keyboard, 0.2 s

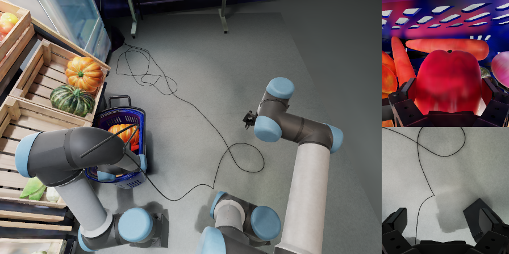R 270 733 431, 2 100 3, 75 1 -66, 85. L -394 1091 480, 11 97 22, 9 21 -97, 74. Camera 1362, -1 84 54, 100 2 0

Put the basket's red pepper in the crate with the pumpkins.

L> f1 x40
